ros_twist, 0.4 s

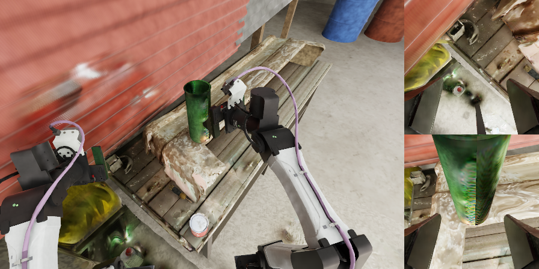R 386 -111 376, 77 60 -23, 60 -80 -5, 86. L 275 291 309, 84 0 -55, 0 -100 -1, 87. Camera -72 -33 823, 65 -5 -76, -9 -100 -2

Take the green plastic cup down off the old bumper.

right_twist: {linear: {x: 0.001, y: 0.000, z: 0.000}, angular: {x: 0.01, y: 0.01, z: -0.01}}
right_gripper: {position: 0.087}
left_twist: {linear: {x: 0.000, y: 0.000, z: 0.000}, angular: {x: 0.00, y: 0.00, z: 0.00}}
left_gripper: {position: 0.087}
